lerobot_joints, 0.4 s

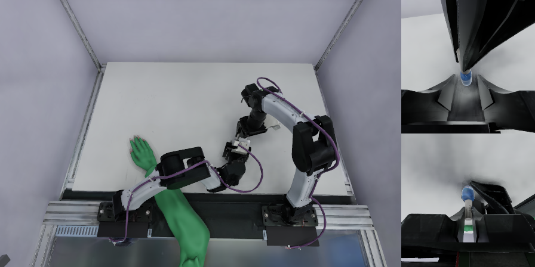R joints 21 107 80 -65 -5 97, 298 -133 76, -4 8 -100, -97 -26 2, 15. L joints -73 138 65 66 -61 -4, 293 -126 26, 98 -20 -5, -20 -98 -5, 49. Camera -176 12 933, 49 2 -87, 2 -100 -1
{"right_j1.pos": 21.4, "right_j2.pos": 106.7, "right_j3.pos": 79.8, "right_j4.pos": -64.8, "right_j5.pos": -5.0, "right_j6.pos": 96.6, "right_grip.pos": 18, "left_j1.pos": -72.8, "left_j2.pos": 137.9, "left_j3.pos": 65.2, "left_j4.pos": 66.4, "left_j5.pos": -61.2, "left_j6.pos": -3.5, "left_grip.pos": 56}

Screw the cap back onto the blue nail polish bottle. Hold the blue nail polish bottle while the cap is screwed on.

{"right_j1.pos": 16.0, "right_j2.pos": 103.9, "right_j3.pos": 87.3, "right_j4.pos": -75.9, "right_j5.pos": -4.3, "right_j6.pos": 84.2, "right_grip.pos": 0, "left_j1.pos": -75.9, "left_j2.pos": 115.7, "left_j3.pos": 57.8, "left_j4.pos": 33.1, "left_j5.pos": -61.8, "left_j6.pos": -21.6, "left_grip.pos": 57}
